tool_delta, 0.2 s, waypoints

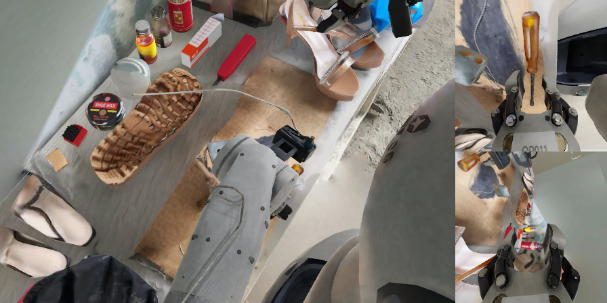R 153 658 591, -80 26 -54, -37 -92 11, 54. L 75 856 327, 17 97 20, 77 0 -64, 37. Camera 869, 0 89 45, 100 0 0

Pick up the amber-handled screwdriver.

R500500500500500500499 L499499500500500500499
